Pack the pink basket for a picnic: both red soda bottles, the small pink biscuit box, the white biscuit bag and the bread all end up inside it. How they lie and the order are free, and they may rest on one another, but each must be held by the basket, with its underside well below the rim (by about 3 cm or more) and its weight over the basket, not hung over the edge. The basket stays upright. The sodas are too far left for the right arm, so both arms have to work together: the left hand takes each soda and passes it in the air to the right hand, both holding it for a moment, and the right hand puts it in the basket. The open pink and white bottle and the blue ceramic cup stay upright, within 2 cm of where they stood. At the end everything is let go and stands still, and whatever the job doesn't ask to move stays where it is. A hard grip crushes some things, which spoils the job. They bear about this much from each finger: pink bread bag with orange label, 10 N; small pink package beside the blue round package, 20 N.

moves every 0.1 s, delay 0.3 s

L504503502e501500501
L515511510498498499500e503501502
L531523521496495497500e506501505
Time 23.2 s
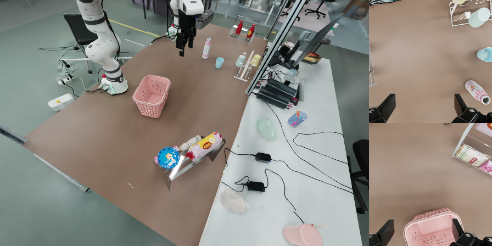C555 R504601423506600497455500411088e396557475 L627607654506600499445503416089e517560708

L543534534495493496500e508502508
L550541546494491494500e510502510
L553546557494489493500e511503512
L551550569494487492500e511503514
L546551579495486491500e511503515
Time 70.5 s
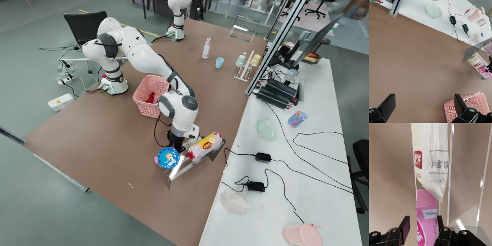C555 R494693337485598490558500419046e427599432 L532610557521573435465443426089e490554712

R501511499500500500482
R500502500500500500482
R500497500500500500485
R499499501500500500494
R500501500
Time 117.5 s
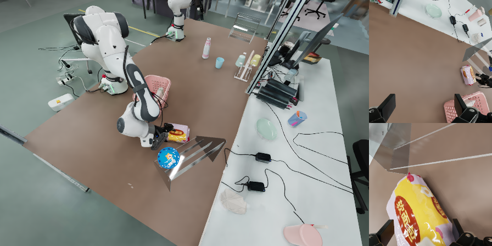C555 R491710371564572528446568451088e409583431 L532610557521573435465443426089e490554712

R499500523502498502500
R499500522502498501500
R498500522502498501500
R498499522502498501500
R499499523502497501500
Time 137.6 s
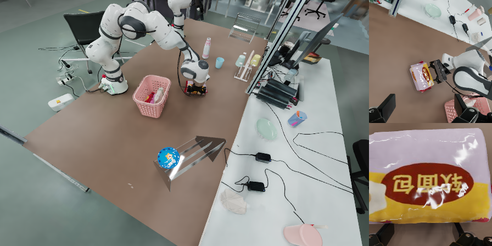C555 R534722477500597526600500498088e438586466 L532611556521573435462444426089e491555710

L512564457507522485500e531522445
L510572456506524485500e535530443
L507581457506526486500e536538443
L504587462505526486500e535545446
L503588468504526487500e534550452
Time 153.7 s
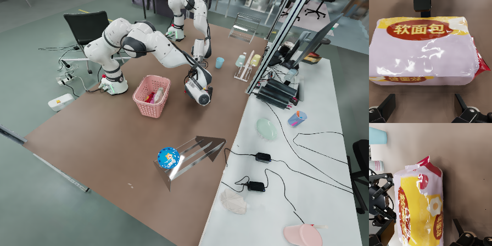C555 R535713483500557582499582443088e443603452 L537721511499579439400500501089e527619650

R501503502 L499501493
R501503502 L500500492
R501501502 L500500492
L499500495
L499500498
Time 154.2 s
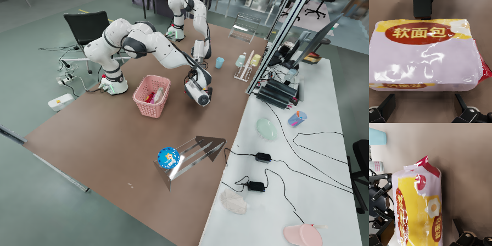C555 R535714483500556583499583444088e443603452 L537722508499579439400500501089e526622649

hold
hold
hold
hold
hold
hold
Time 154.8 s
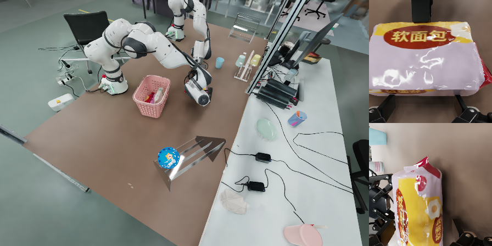C555 R536714484501556583499583444088e444603452 L537722507499579439400500501089e525623649

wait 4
R500500503
R500500506
R500500508
R500500508
R500500507
R501500507
R501497505503500499500
R501495503504500499500
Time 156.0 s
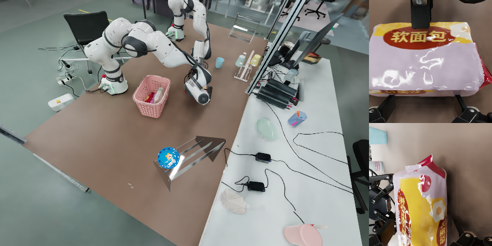C555 R535714487500556583499583444088e444603453 L537722507499579439400500501089e525623649

R500492499506500500500
R501490498506500500500
R502490500507500500500
R502491501508500500500
R502490503507500500500
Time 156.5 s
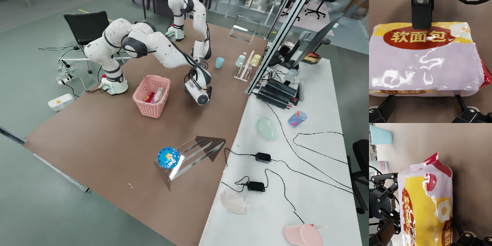C555 R535712488501552586499586448088e444603452 L537722507499579439400500501089e525623649

R502489503506500499500
R502489506502500499500
R501490509500500500500
R501491511496500501500
R501492513494499501500
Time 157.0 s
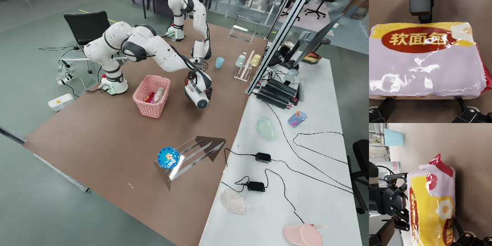C555 R535709488501543590500590457088e443606450 L537722507499579439400500501089e525623649

R501491513493499500500
R500491514492500500500 L500498498
R499492516491500501500 L499498502
R499494518489499501500 L499498507
R500496518489499501500 L500496511
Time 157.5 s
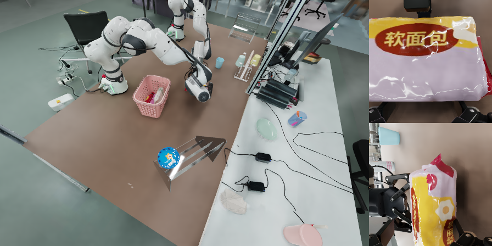C555 R536706491501553585500585447088e442599454 L537723507499579439400500501089e525623649

R500498516489500501500 L500495513
R499498513488500501500 L499495514
R499498512487500500500 L500495515
R500498510488500500500 L501494516
R500498508490500501500 L501493514
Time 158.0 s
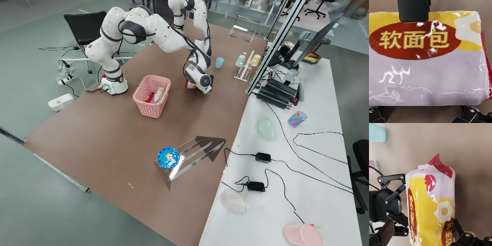C555 R536705497500569572500572431088e440589464 L537722512499579439400500501089e527618651

R500499505492500501500 L500495511
R500499504493500500500 L500496508
R499499504495501500500 L501496507
R500499503495501500500 L501495507
R500499503495500501500 L501494506
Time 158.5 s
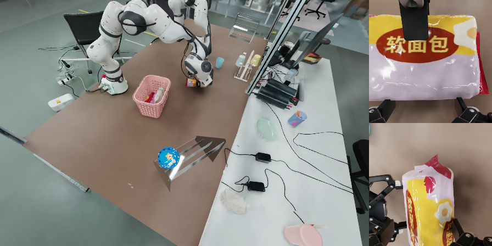C555 R536704502500581558500558419088e437584472 L536718518499579439400500501089e527611653

R500499504495500501500 L500495506
R500499504496500500500 L500496505
R500499502 L500498504
hold
hold
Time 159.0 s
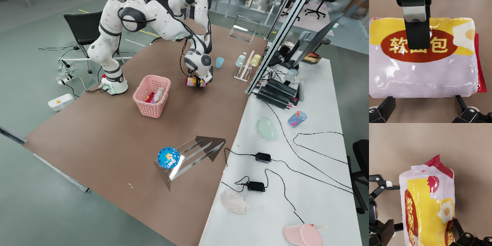C555 R536704503500586551500551414088e436582475 L537716520499579439400500501089e528608655

hold
hold
hold
hold
hold
hold
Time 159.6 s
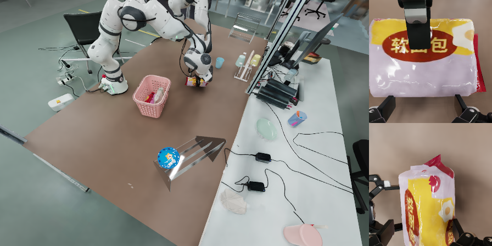C555 R536704503501587550500550413088e436581476 L537715521499579439400500501089e528607655

R501498500508500500500 L500507497
R500496500515500500500 L500513495
R501501500511500500500 L500516491
R502507502 L500512490
R502507510497499499500 L501507494
R501503503504500499500 L502506497
R499501496511500500500 L501506498
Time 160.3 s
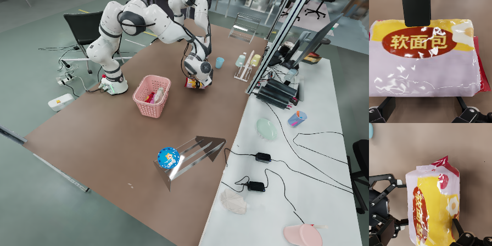C555 R535704503500579561499561421088e437584470 L536720519499579439400499501089e528611654

R499504498512500500500 L501504496
R501508504508500500500 L500501494
R502506510504500499500 L501499494
R501505510506500499500 L500499494
R501504511509500499500 L500498495
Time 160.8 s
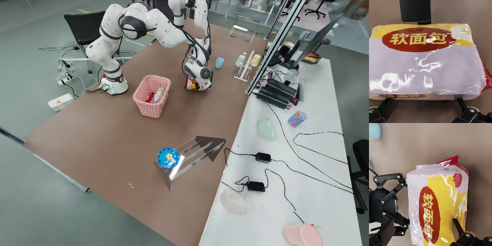C555 R535705503500573569499569428088e439587467 L536722518499579439400500501089e528614652

R500505513513500500500 L500499494
R500507515515499500500 L500499493
R499508516510499500500 L499499493
R499509517504499500500 L499499493
R499511519 L499499493
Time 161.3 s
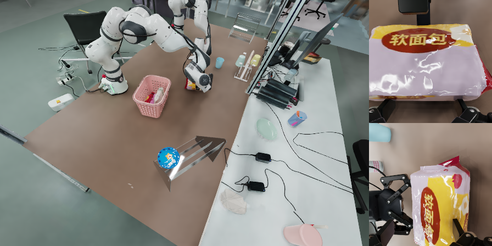C555 R536704502501563578499578437089e440590463 L537722518499580439400500501089e528614652

R499511518 L499499493
R498511517 L499498493
R498510517 L499498493
R498510517 L499498493
R498510517 L499498493
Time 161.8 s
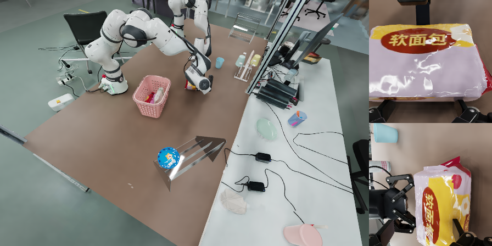C555 R536704502501559581500581441089e441593460 L537723518499580440400500501089e528614652

R498510517 L499498493
R498510517 L499498493
R498510517 L499498493
R498510517 L499498493
R498510517 L499498493
R498510517 L499498493
R498506509 L499498495
R498502502 L499498496
R498499497 L499498497
R498497494 L499498498
R499496493 L500499500
R499500493
R499503493
R499506493
R500505493501500500500
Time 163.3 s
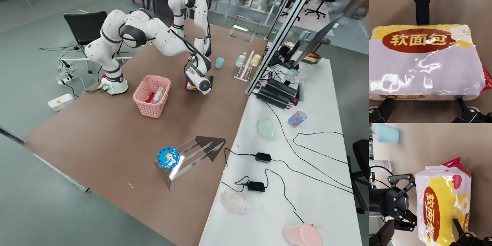C555 R536702500500558581500581442088e440593459 L537722518499579438400500501089e528614652

R500505493
R500504495
R500503498
hold
hold
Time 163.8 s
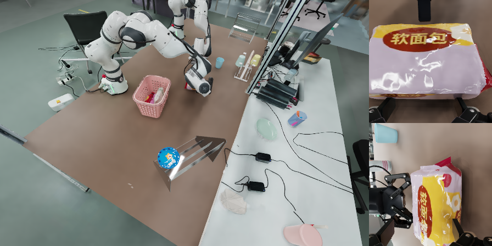C555 R535704497500557582499582443088e441594458 L537722518499579439400500502089e528614652

hold
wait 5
R501505497501500500500
R501511495502500500500
R500515495
R500512498
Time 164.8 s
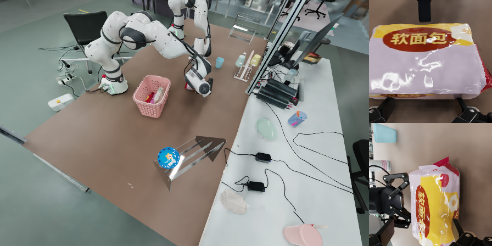C555 R535705496500557582500582443088e441595458 L537722518499579439400500501089e528614652

R500507500
R501504500
R500505500
R500506499
R500507500
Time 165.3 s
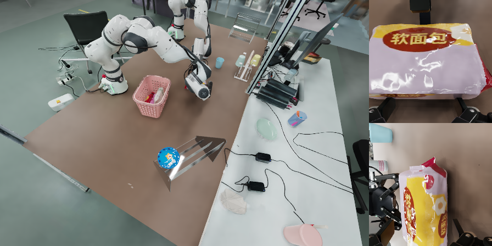C555 R536711495500556583500583444088e443599456 L537722518499579439400500501089e528614652

R500504500
R500503500
R500503500
R500503500
hold
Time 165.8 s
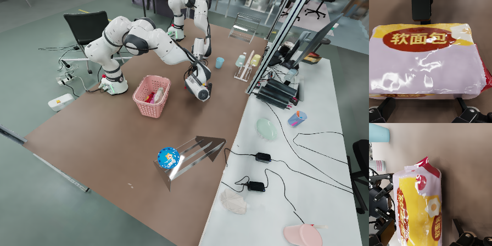C555 R536713495500556583499583444088e444601456 L537722518499579439400500501089e528614652

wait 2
R500500503
R500500506
R500500508
R499500508
R499500507
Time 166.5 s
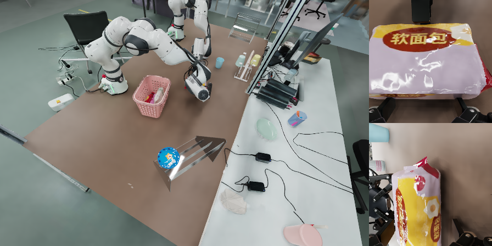C555 R536714495500556583500583444088e444601456 L537722518499579439400500501089e528614652

R499500507
R500497506502501500500
R499495503504501500500
R499493500506500500500
R499491498507500500500
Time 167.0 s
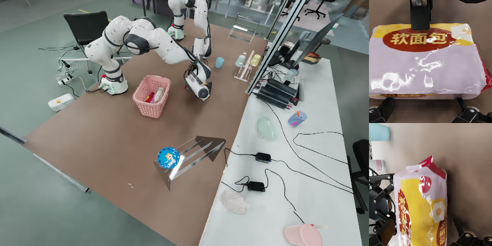C555 R536714499500556583500583444088e444601457 L537722518499579439400500501089e528614652

R501491500507500500500
R501490501507500499500
R501490503506500499500
R501491504506500500500
R500492507502500500500
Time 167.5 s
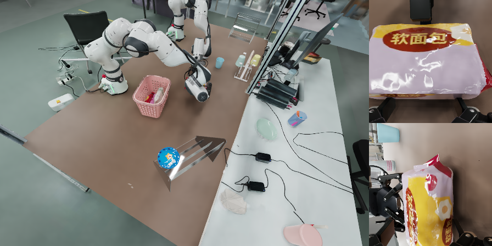C555 R535711499500547588499588453088e444603454 L537722518499579439400500501089e528614652

R501492509
R500492511496500500500
R499492513494500500500 L499499498
R499492514492500501500 L499499498
R499491514492500501500 L499499498
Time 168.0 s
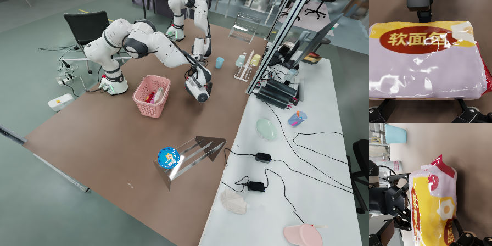C555 R536708500501545589500589455088e444602454 L537723518499579439400500501089e528614652

R498494511496500501500 L499498497
R498497509 L499498497
R498499507 L499497497
R499498507 L500497497
R499497506 L500498497
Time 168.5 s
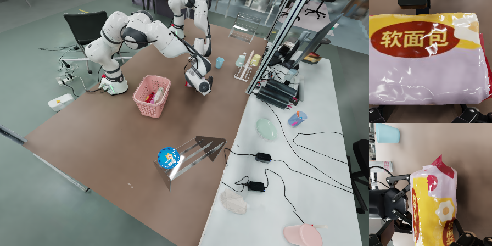C555 R536705503501556583499583444088e442595459 L537723519499579439400500501089e528614652

R499497506 L500498497
R499497506 L500498497
R499497506 L500498498
R499497506 L500498498
R499497506 L500498498
R499498505 L500498497
R499498505 L500498497
R499498505 L500498497
R499496504 L500498498
R499494503 L500498498
R499493502 L500498498
R499493502 L500499499
R499494502
R499494502
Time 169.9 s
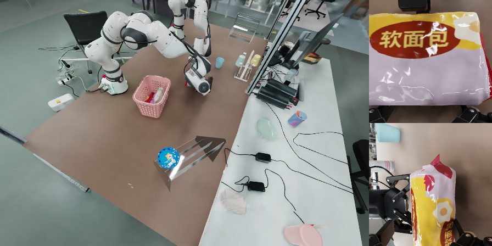C555 R536705503501555583499583445088e442595459 L537723519499579439400500501089e527614652

R499494502
R500495500
R499497499
hold
hold
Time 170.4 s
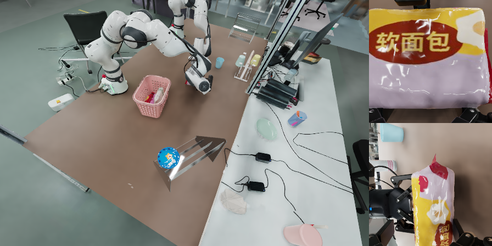C555 R536702504500554584499584446088e441594459 L536722518499579438400500501089e527613652

hold
hold
hold
hold
hold
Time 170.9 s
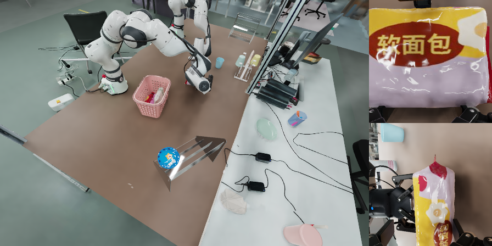C555 R536702504500554584499584446088e441593459 L537722518499579439400500501089e528614652

hold
R500498502498500500500 L500499502
R501497505496500500500 L500499503
R501497507493500500500 L500498504
R500499508492499500500 L500496505
R499500507492500500500 L499495504
R499500506493500501500 L499495504
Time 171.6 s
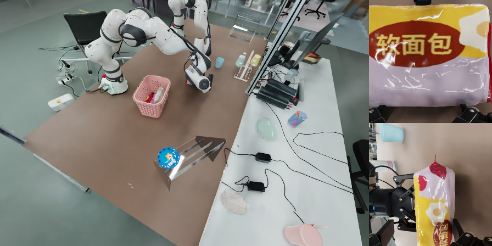C555 R536701505501557582499582443088e440591461 L537722519499579439400500501089e528613653

R499501504495500500500 L500496503
R500501505494500500500 L500496503
R500501506493500500500 L500495503
R500500506494500501500 L499495503
R500500503 L500496502
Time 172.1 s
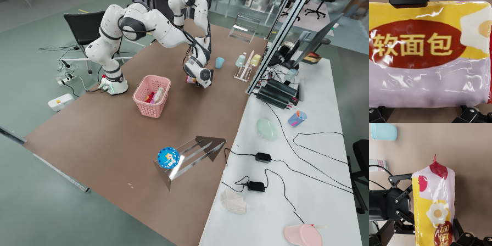C555 R536700508501566575500575434088e438587466 L537721520499579439400500502089e528611653

R500502500 L500497500
hold
hold
hold
hold
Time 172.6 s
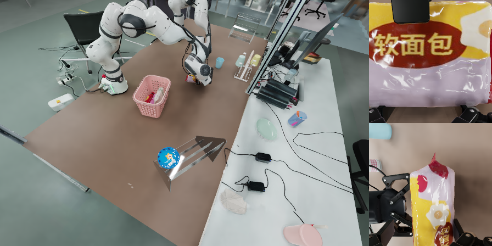C555 R535700509500570571499571430088e437585468 L537720521499579439400500502089e528610654

hold
R500502497 L500502497
R500502494 L500503494
R500503491 L499505491
R500502491 L499506490
R500501494 L500505493
R500501496 L501504494
R500502496 L500504495
R499503496 L500504496
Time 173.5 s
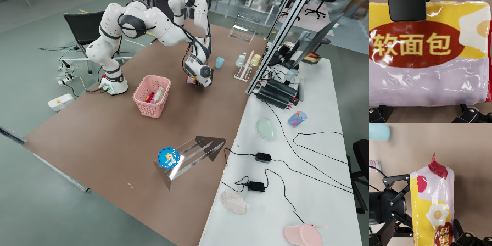C555 R536701507501570571499571430088e438586468 L536721519499579439400500501089e528612653

R499502497 L499503497
R499500498 L500502500
L500501502
L500501504
R499499499 L500501505
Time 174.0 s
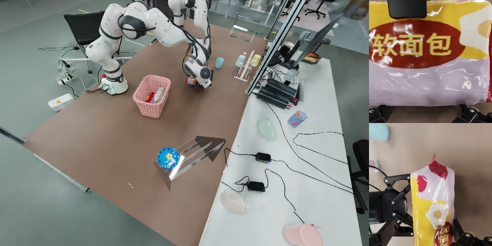C555 R536702505501570571499571430088e438586467 L537722517499579439400500501089e527614652

L501500503
hold
hold
hold
L500495505
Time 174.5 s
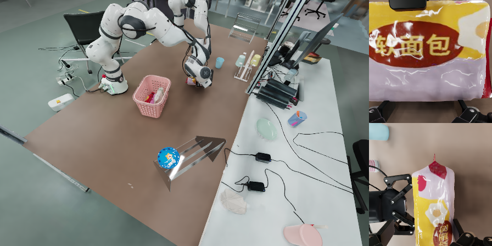C555 R536701505501570571499571430088e438586467 L537723519499579439400500502089e528613653

L500490510
L500478516
L501470518
L500479512
R500501500497500500500 L499481512
R501502500495500500500 L498478513
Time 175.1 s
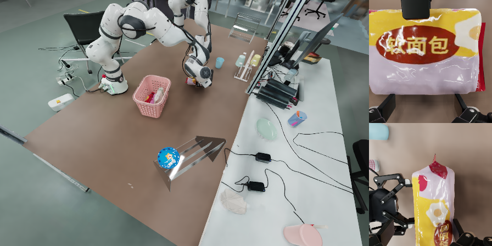C555 R536701505500570571499571430088e438586467 L537716522499579438400500501089e528607655

R501502502495500500500 L499469516
R500503502495500500500 L500467519
R500504499494500500500 L498471518
R500503500493500500500 L498471518
R501502501495500500500 L500482512
